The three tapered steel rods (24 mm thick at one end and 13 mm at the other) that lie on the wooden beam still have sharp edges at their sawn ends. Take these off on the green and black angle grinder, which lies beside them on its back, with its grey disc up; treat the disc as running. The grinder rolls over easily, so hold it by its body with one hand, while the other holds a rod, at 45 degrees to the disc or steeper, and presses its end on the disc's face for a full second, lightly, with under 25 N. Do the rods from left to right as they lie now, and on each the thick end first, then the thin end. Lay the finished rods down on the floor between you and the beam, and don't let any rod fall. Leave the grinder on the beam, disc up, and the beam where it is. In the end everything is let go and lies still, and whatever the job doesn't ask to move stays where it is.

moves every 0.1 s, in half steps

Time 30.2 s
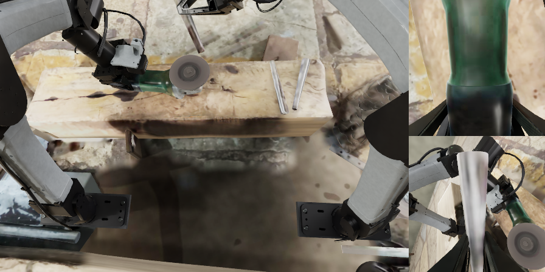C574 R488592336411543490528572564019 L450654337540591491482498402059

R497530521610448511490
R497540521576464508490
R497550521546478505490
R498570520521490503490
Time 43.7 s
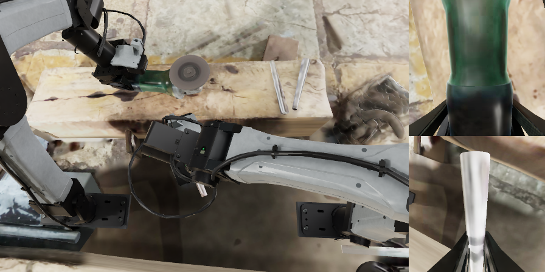C574 R490647275482598511591513539019 L450654337540591491482498402059

R493590499499534483490
R493588499500534484490
R490588502502530489490
R486584507504528493490
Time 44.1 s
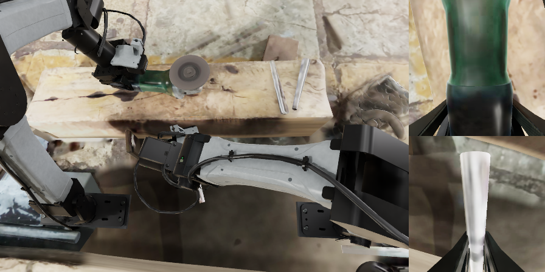C574 R491662273494599509596504527019 L450654337540591491482498402059

R484576512507524495490
R484580515510520501490
R484584515512514505490
R487572515513512506490
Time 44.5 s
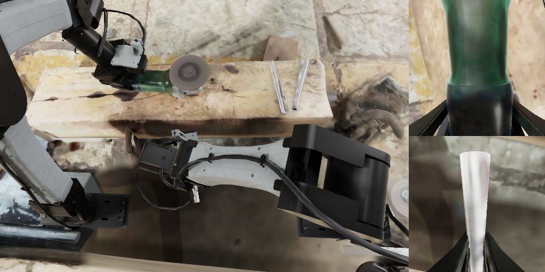C574 R488674274494599510598504520019 L450654337540591491482498402059

R496574510511508502490
R502572510508508499490
R503562508508506499490
R512556505507506495490
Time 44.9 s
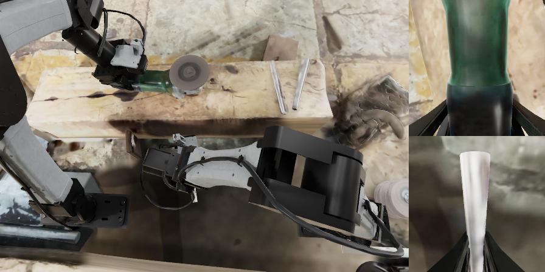C574 R487683275493599511598505519019 L450654337540591491482498402059

R514548502505504494490
R516544500504504493490
R516534500504504493490
R517532499502504491490
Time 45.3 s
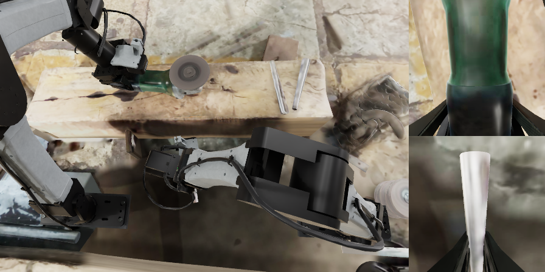C574 R487688274494599511598504519019 L450654337540591491482498402059

R517528499502504491490
R515530498502504491490
R514530499502504491490
R511528499502504491490
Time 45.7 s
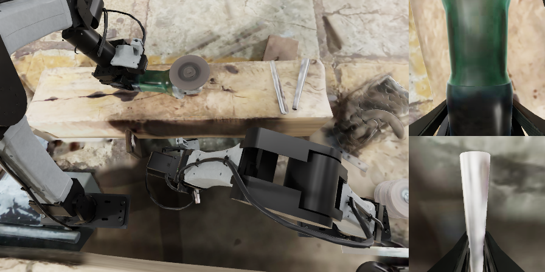C574 R489691274496599510598502519019 L450654337540591491482498402059

R508524499501504493490
R506518500502504494490
R506514500501504496490
R506512500501504496490
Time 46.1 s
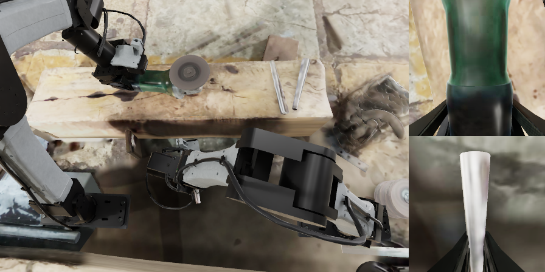C574 R489692274497600509598501519019 L450654337540591491482498402059

R507512498501504496490
R508512499502504494490
R508512499502504494490
R508512499504504495490
R508512499504504495490
R508512499504504495490
R511512499502504494490
R511512499502504494490
R511512499502504494490
R510512501502504494490
R510512501502504494490
R510510501504504495490
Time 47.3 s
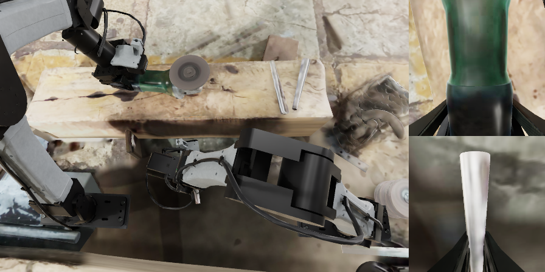C574 R489693274497600509598501519019 L450654337540591491482498402059

R507506501503504497490
R506506502
R507506501
R507506501
R507506501
R507506501
R507506501
R507506501
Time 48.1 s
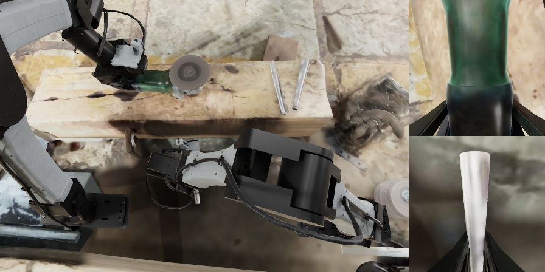C574 R489693274497600509598501518019 L450654337540591491482498402059

R506506502
R506504502
R506504502
R506504502
R506504502
R506504502
R506504502
R506504502
R506504502
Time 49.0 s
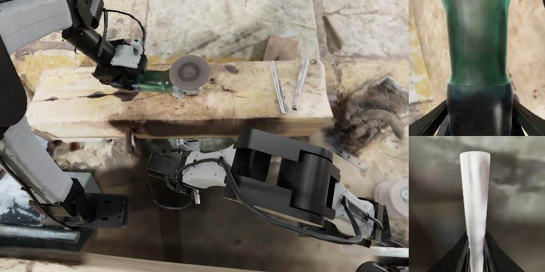C574 R489693274498600510598501517019 L450654337540591491482498402059

R504502501
hold
hold
hold
hold
